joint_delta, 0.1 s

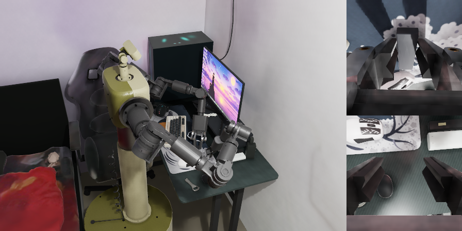R joints -36 44 46 -100 84 90 -37, 416 -255 155, 7 43 -90, 99 -17 0, 50. L joints -140 -113 138 -34 -53 78 -94, 428 -13 21, -26 -43 -87, 81 -58 4, 24. Camera -292 -1392 1320, 31 77 -56, 93 -37 0

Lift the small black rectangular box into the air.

R500500500500500500500502 L500500500500500500500476
